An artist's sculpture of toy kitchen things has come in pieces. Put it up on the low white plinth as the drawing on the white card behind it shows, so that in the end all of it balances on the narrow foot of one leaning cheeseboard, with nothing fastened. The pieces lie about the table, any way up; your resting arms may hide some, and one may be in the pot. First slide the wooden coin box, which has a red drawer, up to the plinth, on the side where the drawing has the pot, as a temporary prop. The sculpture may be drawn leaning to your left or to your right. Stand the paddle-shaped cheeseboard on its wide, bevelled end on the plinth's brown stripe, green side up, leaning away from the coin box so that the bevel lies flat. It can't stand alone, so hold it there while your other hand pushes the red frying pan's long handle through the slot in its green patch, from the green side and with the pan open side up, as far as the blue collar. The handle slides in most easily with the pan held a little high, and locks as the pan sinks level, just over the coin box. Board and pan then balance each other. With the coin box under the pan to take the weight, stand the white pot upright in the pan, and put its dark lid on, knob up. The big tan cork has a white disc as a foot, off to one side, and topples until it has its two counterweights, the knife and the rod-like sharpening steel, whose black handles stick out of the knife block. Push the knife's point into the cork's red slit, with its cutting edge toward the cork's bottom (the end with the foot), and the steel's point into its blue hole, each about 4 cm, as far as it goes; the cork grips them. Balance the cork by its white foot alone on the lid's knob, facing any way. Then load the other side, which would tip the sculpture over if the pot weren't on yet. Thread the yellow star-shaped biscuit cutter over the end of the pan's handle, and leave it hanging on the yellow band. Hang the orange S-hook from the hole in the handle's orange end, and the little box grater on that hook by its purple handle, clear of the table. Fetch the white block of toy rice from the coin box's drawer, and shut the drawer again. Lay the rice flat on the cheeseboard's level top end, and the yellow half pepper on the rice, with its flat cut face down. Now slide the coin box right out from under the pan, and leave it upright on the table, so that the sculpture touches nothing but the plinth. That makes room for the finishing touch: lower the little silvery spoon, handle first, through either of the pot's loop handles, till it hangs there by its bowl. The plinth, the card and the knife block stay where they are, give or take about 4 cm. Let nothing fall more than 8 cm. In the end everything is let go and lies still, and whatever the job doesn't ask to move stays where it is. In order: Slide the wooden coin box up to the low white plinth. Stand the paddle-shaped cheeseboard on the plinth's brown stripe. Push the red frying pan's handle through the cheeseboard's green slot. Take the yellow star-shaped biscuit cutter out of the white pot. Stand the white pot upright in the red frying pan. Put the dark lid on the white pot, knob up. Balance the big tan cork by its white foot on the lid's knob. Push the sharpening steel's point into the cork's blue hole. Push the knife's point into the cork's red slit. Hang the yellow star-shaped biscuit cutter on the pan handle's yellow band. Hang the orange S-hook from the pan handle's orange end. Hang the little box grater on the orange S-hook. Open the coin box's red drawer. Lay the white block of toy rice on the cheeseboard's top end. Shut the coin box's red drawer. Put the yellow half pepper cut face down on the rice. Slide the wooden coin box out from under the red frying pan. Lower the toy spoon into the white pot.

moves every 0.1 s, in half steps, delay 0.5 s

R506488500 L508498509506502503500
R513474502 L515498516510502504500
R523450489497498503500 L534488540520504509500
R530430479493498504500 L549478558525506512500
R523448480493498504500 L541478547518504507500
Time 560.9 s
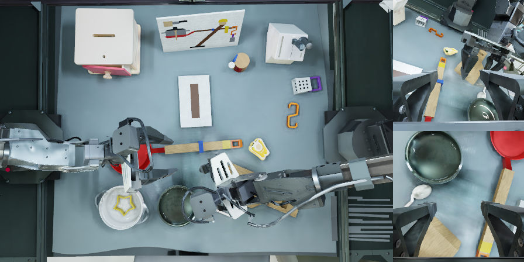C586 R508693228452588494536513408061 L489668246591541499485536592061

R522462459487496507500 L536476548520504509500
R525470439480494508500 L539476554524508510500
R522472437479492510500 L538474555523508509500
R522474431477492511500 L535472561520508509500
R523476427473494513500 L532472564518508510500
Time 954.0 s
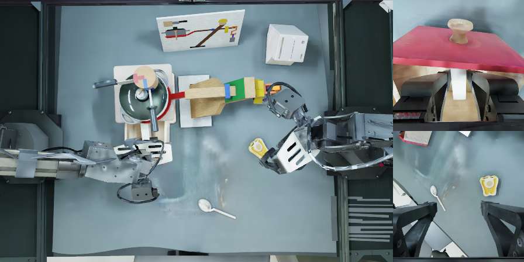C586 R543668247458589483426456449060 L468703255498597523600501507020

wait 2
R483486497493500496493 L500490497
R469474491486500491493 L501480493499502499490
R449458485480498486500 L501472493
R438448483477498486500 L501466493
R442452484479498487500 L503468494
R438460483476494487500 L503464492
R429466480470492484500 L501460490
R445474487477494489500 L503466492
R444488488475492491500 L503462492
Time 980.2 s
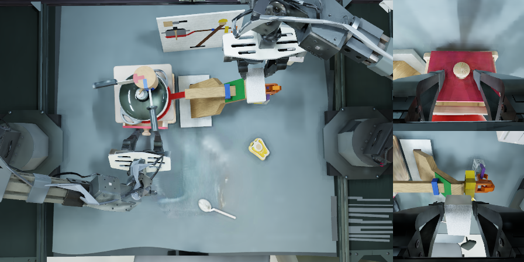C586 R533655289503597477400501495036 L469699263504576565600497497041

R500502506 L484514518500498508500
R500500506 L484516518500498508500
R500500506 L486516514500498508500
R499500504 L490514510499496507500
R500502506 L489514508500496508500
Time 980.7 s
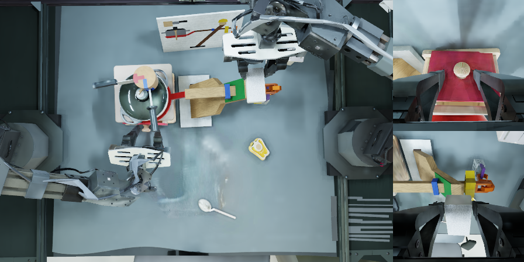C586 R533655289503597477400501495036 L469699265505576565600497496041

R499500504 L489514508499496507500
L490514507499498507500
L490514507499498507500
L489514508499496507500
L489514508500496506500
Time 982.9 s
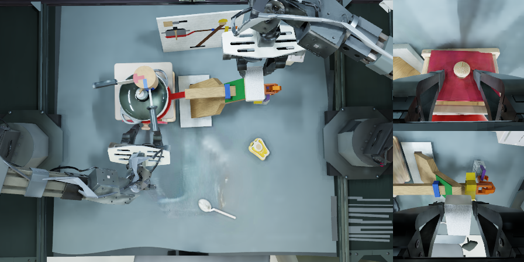C586 R532656290503597477400502496036 L468699266504576565600498496041

R506522497 L496508484
R504520496 L496508487
R506516494 L497508486
R506510494 L497508489
R504506496 L497508489
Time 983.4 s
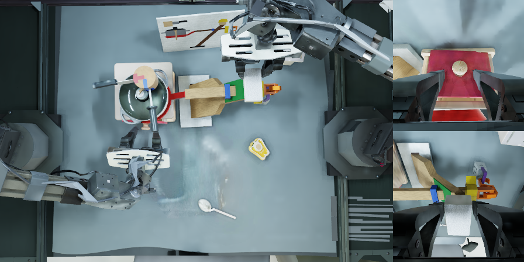C586 R532661291503597476400502497036 L468697263502575566600499498041

R501500499500498500490 L497510489
L497510489
L497510489
L496510490
L497510489
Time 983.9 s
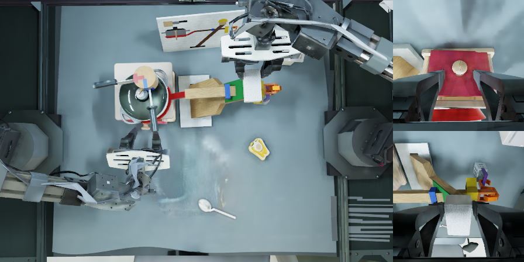C586 R532662291503597476400502496036 L468697263502576566600499498041

L497510489
L497510489
L496510490
L496510490
L496510493
L496510493
L499508493
L496510493
L497510494
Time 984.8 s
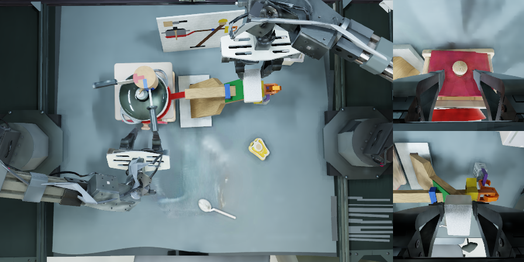C586 R533662291503597476400502496036 L468697262502576565600499498041

L497510494
L497510494
L496510493
L499508493
L499508496
L497510497
L497510497
L494510497
R501506499 L497508497
R503510497 L497506497
R501512499 L497506497
R501510499 L499506499
R500506500500498500490 L499506499
R500504500 L497506497
R499500501 L499506499
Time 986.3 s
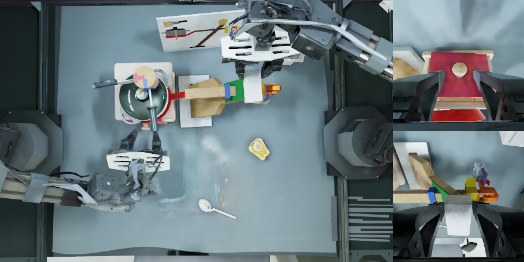C586 R533663290503597476400503496036 L468697262502576565600499498041

R496496501501500501490 L499506499
R497496503 L497508497
R496498501 L496508499
R496496504 L497508497
R496498501 L497506497
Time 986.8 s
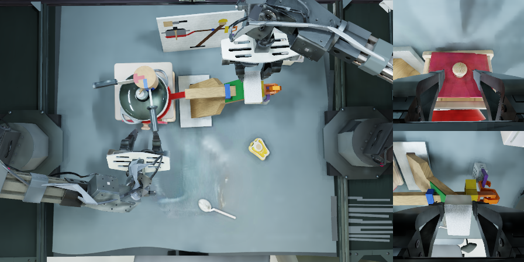C586 R533665290504597475400503495036 L468697262502576565600499498041

R496496501 L497506500
R497498503 L499506499
R497498503 L499506499
R496498501 L497506497
R496498501 L497508500
R497496503 L497508500
R496498501 L496508499
R496496501 L496506499
R496496501 L496506499
R496498501 L497506500
R496496504 L497508500
R496498501 L497506500
R497498503501500501518 L496508499
R496496501501500501518 L496506499
R497496503501500501515 L496508499
R496496501 L497506500
R496498501 L496508499
R496498501 L496508499
R496498501 L496508499
R497496503 L496508499
R497496503 L496506499
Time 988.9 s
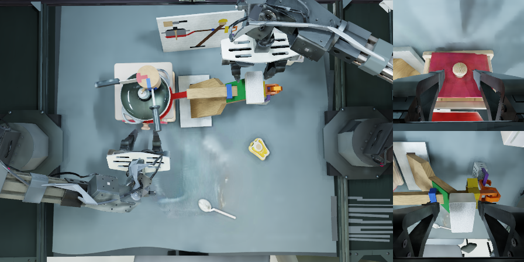C586 R533665290504597476400503495053 L468697262502576565600499498041

R497498503 L499504499
R497498503
R497498503
R499496501
R496498501
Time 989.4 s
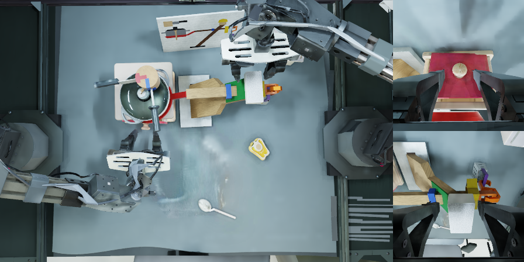C586 R533665290504597476400502495053 L468698261502576565600500498041

R497498503
R497498503
R497496503
R499496501
R496496501
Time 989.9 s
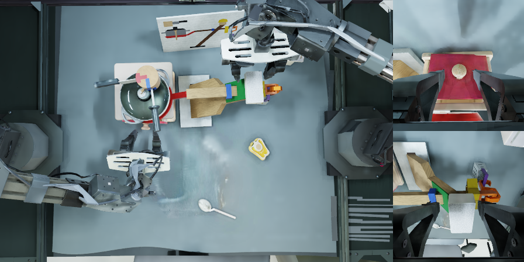C586 R533665290503597476400502495053 L467698261501576565600500498041

R497498500
R497498503
R497496503
R499498501
R499498501
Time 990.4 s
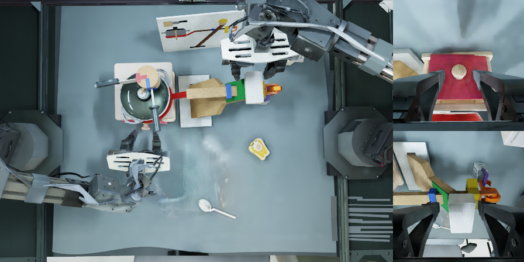C586 R533665290503597476400502495053 L467698261501576565600501498041

R497496503
R497498500
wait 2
R497496503
hold
R499498501
R499498501
R499498501
R497498500
hold
R499496501
R497494503500500500508
R499490504500500500508
R499480507
R499474507
R497460511
R496452516
R490456504506502500500
R484462493511502497500
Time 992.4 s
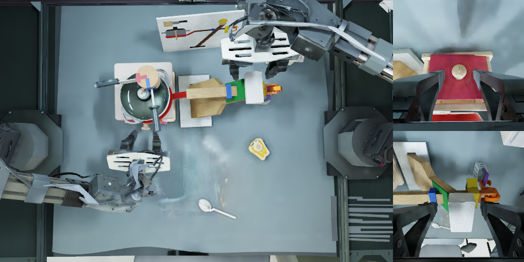C586 R533664290504597476400502495060 L467698261501576565600501498041

R476480464521498496500
R467492438527494496500
R471496442524494499500
R476498436525494500500
R482502436528498500500
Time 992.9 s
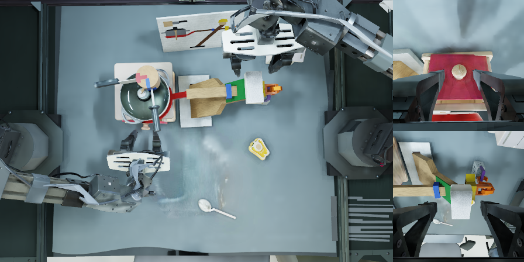C586 R532655291505598480400504496060 L467698261501576565600501498041

R481502435528496503500
R481500429527492507500
R482498431530492510500
R485498436527492510500
R486498432525492514500
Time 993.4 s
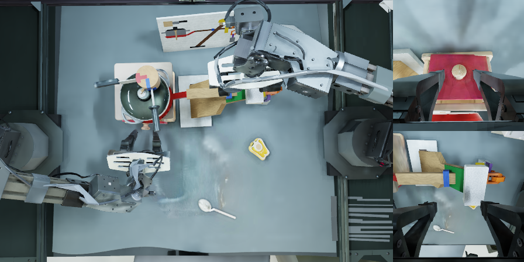C586 R526655278507600498400506493060 L467698261501576565600501498041

R488496431525492517500
R489494438524492516500
R498512438524492510500
R506532441527496507500
R507530456521498504500
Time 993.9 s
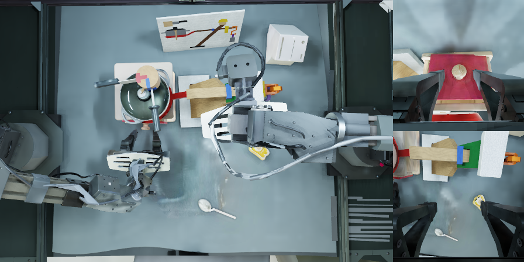C586 R522654262499598518401501488060 L467698261501576565600501498041

R514544469521498499500
R521562485524504493500
R527576485528504489500
R531580480530500490500
R535580482533500493500
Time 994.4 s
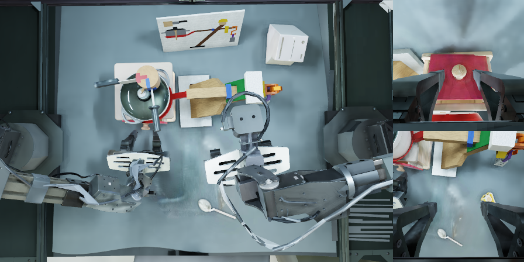C586 R522658247489593535402495483060 L467698261501576565600501498041

R535574488533498493500
R540572492535496496500
R542572495538494499500
R535560496533494499500
R538556496533490502500
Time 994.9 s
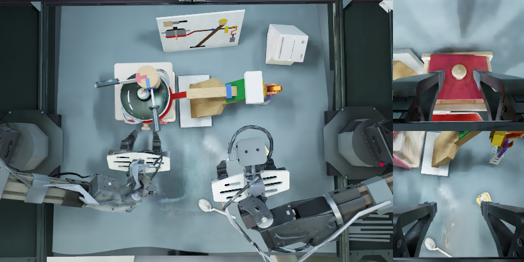C586 R528672243494585553401503485060 L467698261501576565600501498041

R544558502537486506500
R548558500540480509500
R547554502541476510500
R542548506540474512500
R540542509535472513500
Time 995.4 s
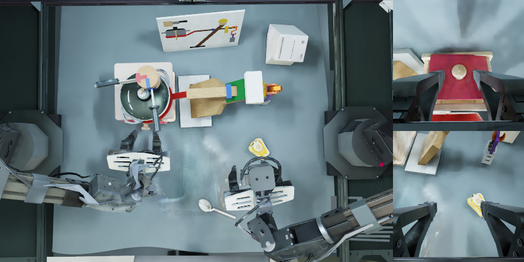C586 R535684241492572569402505483060 L467698261501576565600501498041

R528526509525480509500
R524520507523478509500
R524520510521478510500
R524518510520478509500
R521514510518478507500
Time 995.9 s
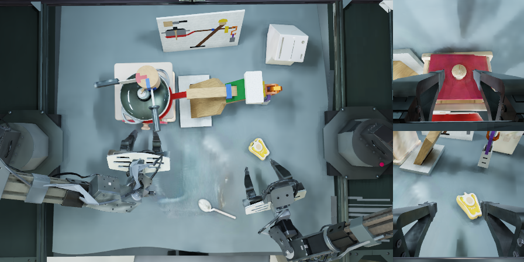C586 R545696240472549582406501467060 L467698261501576565600501498041

R518512510517480509500
R517512509516480507500
R515510510514482506500
R515508510514480506500
R517508511516478507500
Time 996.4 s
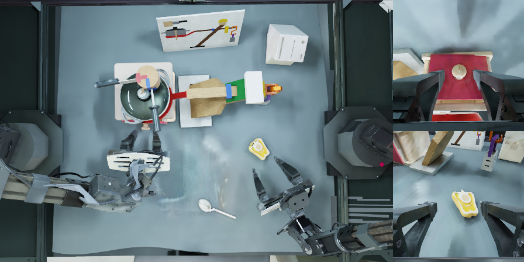C586 R548699240457538582411498454060 L467698261501576565600501498041

R514506509513482504500
R511504511510490501500
R508502511507494501500
R507502513507496501500
R506502511507498499500
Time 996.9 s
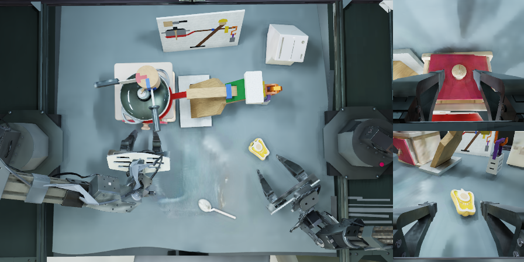C586 R551701240442529576420496440060 L467698261501576565600501498041

R506502511507500499500
R506500511506500500500
R506500511506500500500
R506498511506500500500
R506498511506500500500
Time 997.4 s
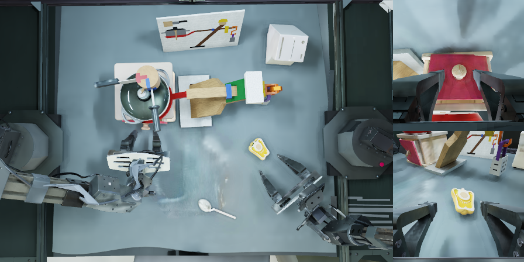C586 R552701240439527574422496437060 L467698261501576565600501498041

R506500511506500500500
R506500511506500500500
R506498511506500500500
R506500511506498500500
R506500511506500500500
R506498511506500500500
R504500510
R506500511
R506498511507500499500
R504500510506500500500
R506500511507500499500
R504500510506500500500
R501502521507500499500
R500506534509500497500
R493514544507502499500
R485518551507502499500
R481520549507502499500
R483520548507502499500
R491514537507500499500
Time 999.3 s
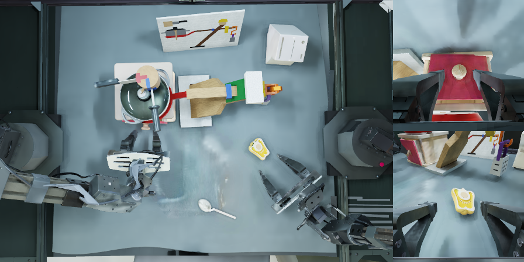C586 R551702242438527574423496437060 L467698261501576565600501498041

R494512534
R494512534
R497510531
R498508533
R500506528
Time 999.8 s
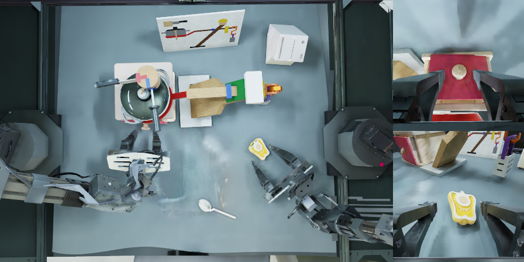C586 R546706248439526575422497437060 L467698261501576565600501498041

R500508528
R503506525
R505504523
R506502514504502499500
R504502507503500500500
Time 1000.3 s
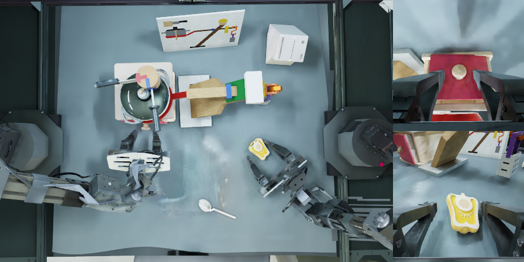C586 R544708251438526574423497437060 L467698261501576565600501498041

R503502506
R504502507
R506502509
R506500509
R506502509
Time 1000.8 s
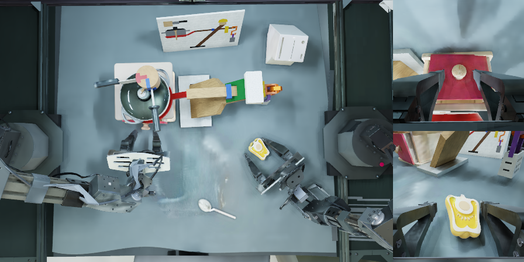C586 R543708252438525574423497436060 L467698261501576565600501498041

R504502510
R504500510
R506500509
R506502509
R506500509
R506500509
R506502509
R506500509
R507502510
R506502509503502500460
R506500511504502499460
R506500511504502499460
R506500509503502500460
R506500509503502500460
R506500509
R506500509
R506500509
R504500507
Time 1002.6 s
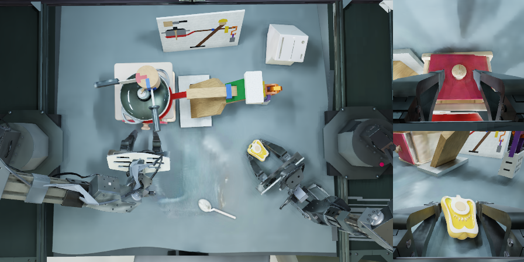C586 R543708252438525574423497437048 L467698261501576565600501498041

R504500507
R504500507
R504502507
R504500507
R503500506
R501502504
R503502506
R503502506
R503502506
R503502506
R501500504
R501502504
hold
R501502504
R501500504
R501492504
R501484504
R503462503
R503444500501498499490
R507426499507498493490
R511416497510498487490
R516410496513498482490
R521410493516496479490
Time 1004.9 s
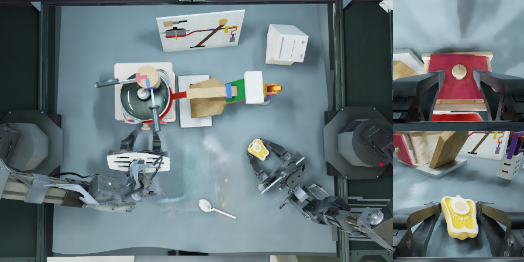C586 R543706252439525575422498437048 L468698261501576565600501498041

R518420496519492476490
R513428496519488473490
R504436499521486473490
R499442499523482475490
R497444500524480473490
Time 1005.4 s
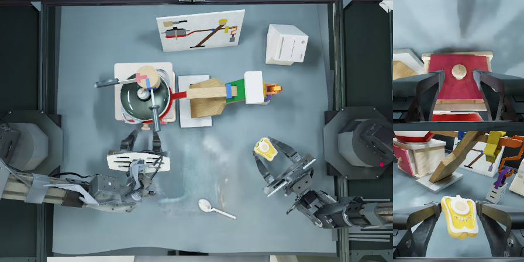C586 R546688253442526577424515437048 L468698261501576565600501498041

R496446499526480475490
R496444501526480475490
R497444503527482476490
R499444504527482476490
R499444507528482478490
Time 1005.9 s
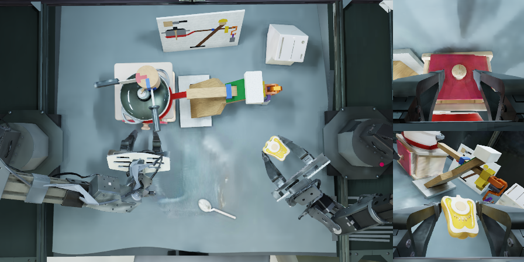C586 R547675254439526575438544435048 L468698261501576565600501498041

R500442508528484478490
R503442511530484476490
R504442513528484478490
R504442513530486479490
R504448516530488479490
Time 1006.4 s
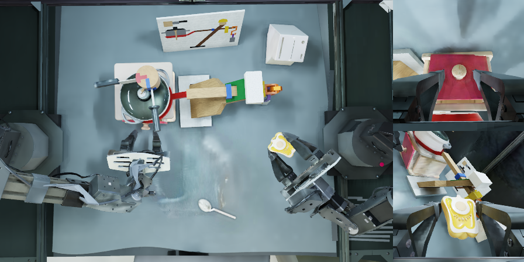C586 R547665255436525573457567439048 L468698261501576565600501498041

R504452516531490478490
R498462516531496478490
R494470514534500478490
R487478510534504478490
R483480506533506479490
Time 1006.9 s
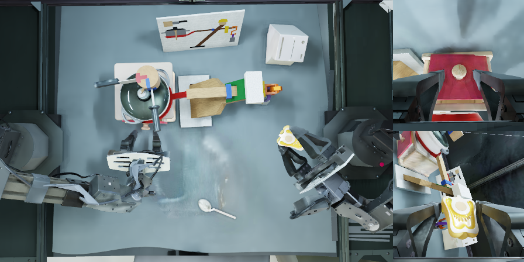C586 R549654259433522571480587454048 L468698261501576565600501498041

R482482504531508478490
R482482504531508478490
R484486501518504487490
R487488496509502497490
R489488491
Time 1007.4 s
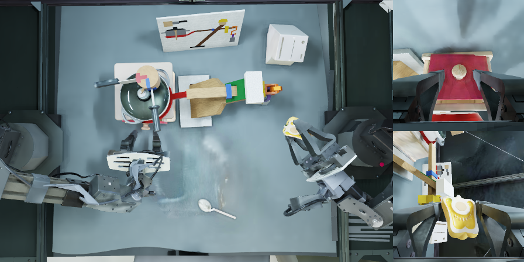C586 R549649263438516577502598481047 L468698261501576565600501498041

R492488491
R490488490
R490490493
R489490491
R490490490
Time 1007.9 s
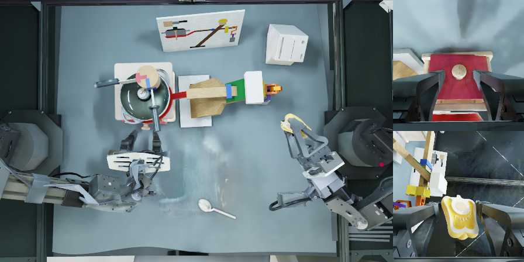C586 R548649265442512581511599492047 L468698261501576565600501498041

R492490491
R490490490
R490490493
R490490490
R490490493
R487488496510502493490
R483488500521504482490
R482486504527508476490
R480486506528510475490
R480488506528510475490
R480488506528510475490
R480488506527510473490
R480488503527510473490
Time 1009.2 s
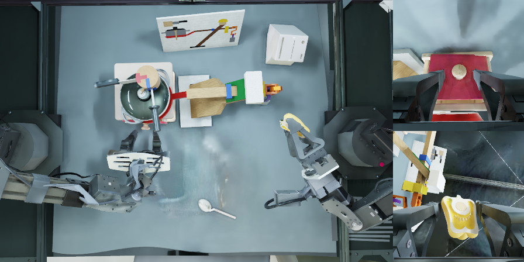C586 R547648266446510584522598503047 L468698261501576565600501498041

R480490506527510473490
R479492504526510472490
R480492506526512472490
R480494506526512472490
R480494506524512470490
